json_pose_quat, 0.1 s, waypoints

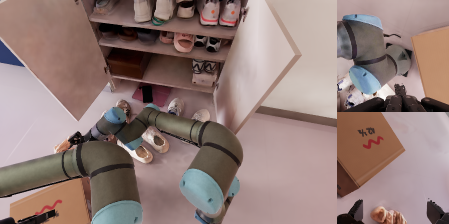R 121 438 274, -31 72 -62, 29 69 66, 88. L -131 454 310, 38 -51 -78, -10 81 -58, 0. Camera -139 7 1063, 53 0 -85, 1 -100 0
{"right": {"position": [0.121, 0.438, 0.274], "rotation": [0.204, -0.077, -0.898, -0.383], "gripper": 0.088}, "left": {"position": [-0.131, 0.454, 0.310], "rotation": [0.168, -0.104, 0.937, -0.289], "gripper": 0.000}}

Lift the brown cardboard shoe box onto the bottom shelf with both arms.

{"right": {"position": [0.117, 0.452, 0.238], "rotation": [0.220, -0.042, -0.900, -0.374]}, "left": {"position": [-0.154, 0.445, 0.275], "rotation": [0.181, -0.143, 0.926, -0.298]}}
